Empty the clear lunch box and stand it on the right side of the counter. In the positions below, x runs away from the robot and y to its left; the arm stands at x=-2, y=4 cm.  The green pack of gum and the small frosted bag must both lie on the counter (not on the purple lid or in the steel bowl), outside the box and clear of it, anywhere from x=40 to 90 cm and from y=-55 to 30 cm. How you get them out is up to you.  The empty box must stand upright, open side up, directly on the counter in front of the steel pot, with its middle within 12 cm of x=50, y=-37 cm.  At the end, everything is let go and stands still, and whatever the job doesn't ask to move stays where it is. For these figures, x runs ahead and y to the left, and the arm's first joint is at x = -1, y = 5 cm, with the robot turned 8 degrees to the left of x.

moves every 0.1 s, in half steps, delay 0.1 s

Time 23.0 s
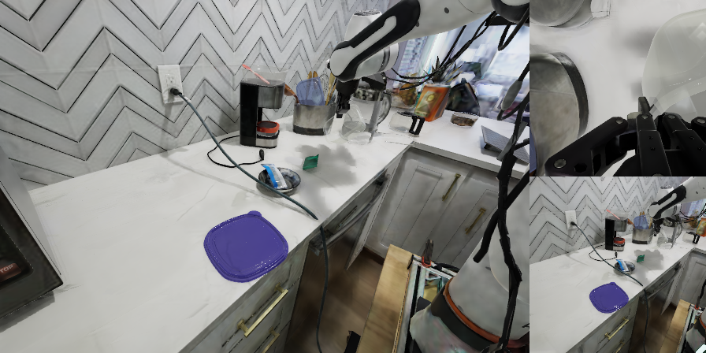C532 R580564473509593536492537407006e596478336

R540508526500524548493
R539512529499526547493
R539516529500526545493
R538520528499526544493
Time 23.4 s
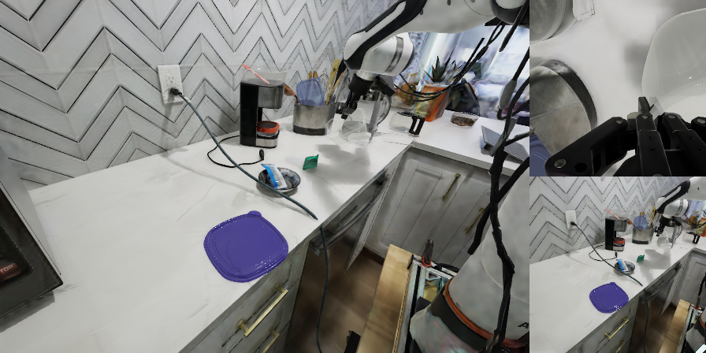C532 R586566475489594533472529409006e598478337

R537522523498526545493
R536524522496526547493
R534526517493524546493
R533530516493524546493
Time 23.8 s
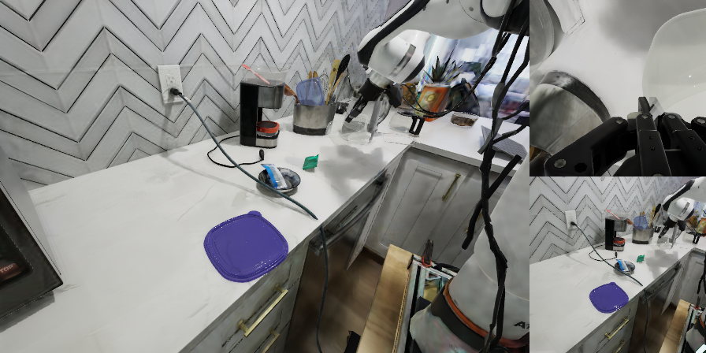C532 R591569477472590534454519413006e599479341

R530534516495524545493
R528540513495524545493
R526544511493524546493
R526548509493524546493
